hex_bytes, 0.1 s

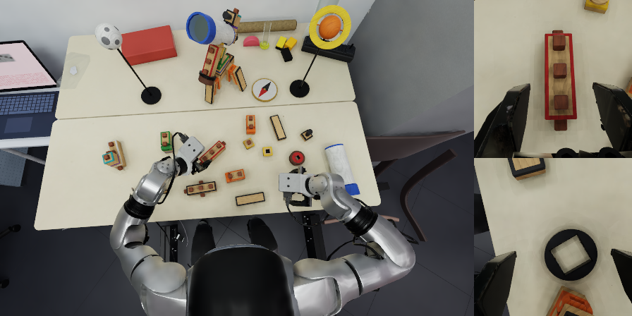R 166 653 81, -36 93 4, 7 -2 100, 77. L -106 636 185, 50 71 50, 70 0 -71, 51. Camera 703, 0 96 27, 100 0 0

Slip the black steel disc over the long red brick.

7ED8307FF7F87BB7F71108008008008008008005DA
